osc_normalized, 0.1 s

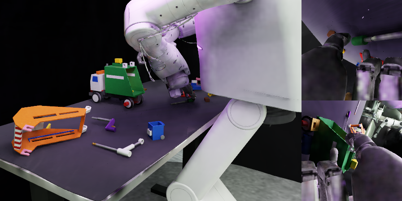R 484 -113 183, -49 68 -54, -81 -15 56, 26, tips -39 -78 199, -35 -109 197, -18 -75 99, 1 -78 91, 19 -87 80. L 309 -189 21, -26 -47 -85, 87 -49 0, 36, tips -46 74 198, -43 118 198, -17 75 101, 3 76 93, 21 82 84. Camera -227 922 338, 54 -80 -26, -83 -56 0

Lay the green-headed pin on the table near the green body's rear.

[0.000, 0.000, 0.000, 0.000, 0.000, 0.000, 0.41, 0.000, 0.000, 0.000, 0.000, 0.000, 0.000, 0.000, 0.000, 0.000, 0.000, 0.000, 0.000, 0.000, 0.000, 0.000, 0.000, -0.004, -0.012, 0.000, 0.000, 0.000, 0.18, 0.000, 0.000, 0.000, 0.000, 0.000, 0.000, 0.000, 0.000, 0.000, 0.000, 0.000, 0.000, 0.000, 0.000, 0.000]
